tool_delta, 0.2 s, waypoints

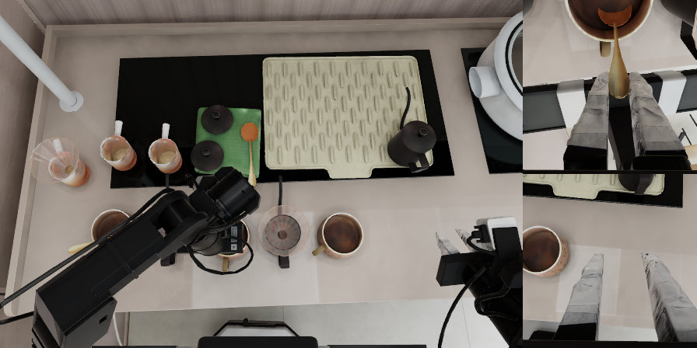R 321 632 92, -7 67 74, 100 0 10, 34. L -63 709 84, 14 99 -3, 99 -14 1, 17. Camera 853, 1 95 30, 100 -1 0

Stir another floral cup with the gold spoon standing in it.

R500500500500500500501 L512509503501500500483
